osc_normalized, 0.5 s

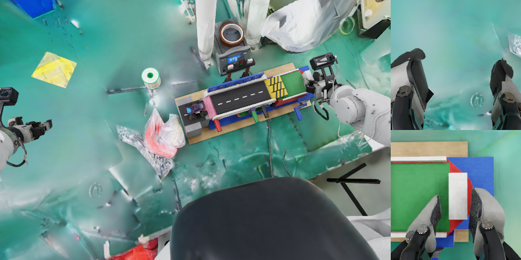R 477 -480 110, 70 5 -71, 7 -100 0, 32. L 488 421 283, 49 -9 -87, -17 -99 1, 66. Camera 193 25 1044, 21 -5 -98, -25 -97 0

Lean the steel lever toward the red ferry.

[-0.091, 0.001, 0.095, 0.000, 0.000, 0.000, 0.44, 0.000, 0.000, 0.000, 0.000, 0.000, 0.000, -0.10]
